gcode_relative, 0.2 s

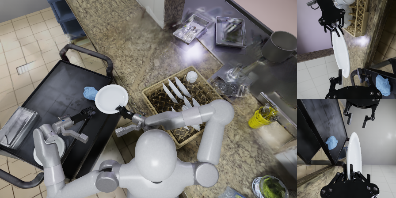R 370 213 316, 53 79 -31, 31 15 94, 6. L 356 356 335, 62 -70 -34, -23 26 -94, 40. Camera -91 37 1308, 47 -1 -88, -2 -100 0

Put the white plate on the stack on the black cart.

T1 G91 G1 X0.0 Y0.0 Z0.0 A0.0 B0.0 C0.0 S0.0
T2 G91 G1 X0.2 Y0.0 Z0.0 A-0.1 B-0.3 C0.4 S39.6
